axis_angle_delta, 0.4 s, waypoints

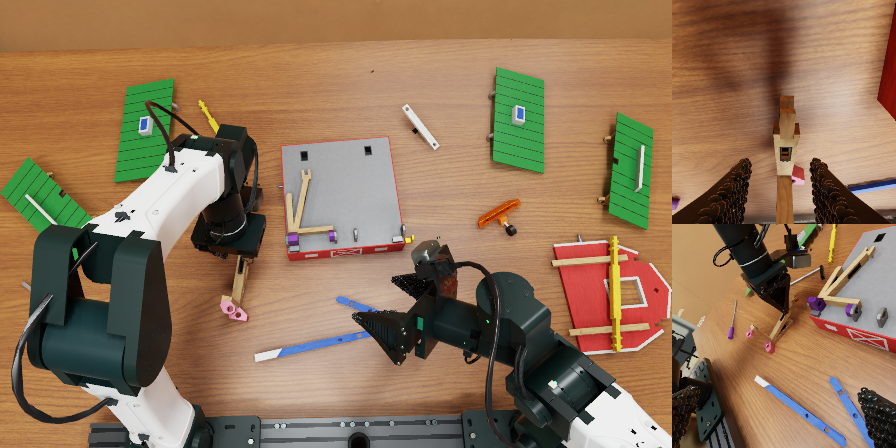R 185 -30 169, 39 82 -42, 58 -58 -57, 98. L 285 197 58, -23 4 -97, -18 -98 0, 38. Camera 67 33 789, 35 0 -94, -2 -100 0

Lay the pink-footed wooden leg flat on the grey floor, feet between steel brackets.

right position: 0.0 0.0 -0.1; rotation: 0.15 -0.74 -0.65 0.4
left position: -0.6 0.0 -2.1; rotation: 0.30 0.95 0.10 1.6; gripper: 3.8
